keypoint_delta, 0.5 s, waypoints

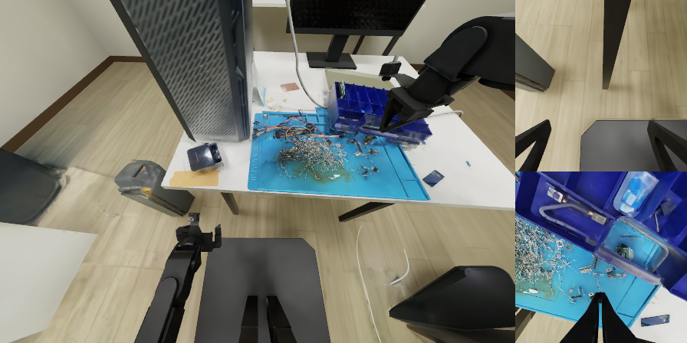R 321 258 276, -2 100 5, 95 0 31, 3. L -194 581 89, 0 76 65, 100 0 -1, 99. Base. Camera 349, 0 87 50, 100 0 0

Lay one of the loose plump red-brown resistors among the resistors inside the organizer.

R543489628507498525501498510 L500500500500500500500500501
